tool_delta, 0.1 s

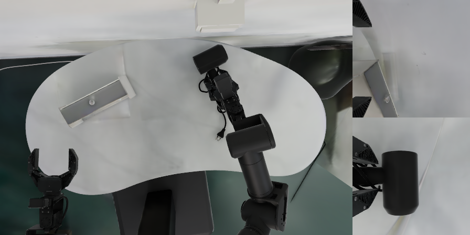R 135 1103 -27, -23 83 50, 91 0 41, 44. L -414 959 -248, 0 25 97, 100 4 -1, 108. Camera 1166, -1 99 -17, 100 1 0

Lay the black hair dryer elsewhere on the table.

R479521484498499503456
